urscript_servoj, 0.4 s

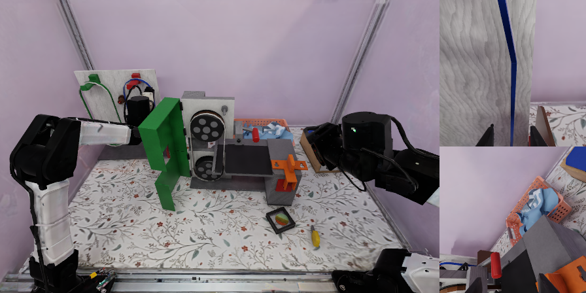R joints 45 55 51 -19 30 71, 285 -244 295, 93 18 -31, -17 -56 -81, 49. L joints -16 117 80 23 -19 -1, 587 279 204, 98 2 -21, 1 -100 -6, 35. Camera -174 6 647, 77 1 -64, 0 -100 -1
servoj([0.7870, 0.9596, 0.8908, -0.3403, 0.5272, 1.2384]) # right
rq_move(122) # right
servoj([-0.2784, 2.0396, 1.3894, 0.3984, -0.3276, -0.0117]) # left
rq_move(161) # left

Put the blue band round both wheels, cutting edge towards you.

servoj([-0.2764, 2.0425, 1.3864, 0.4260, -0.3178, 0.0018]) # left
rq_move(255) # left
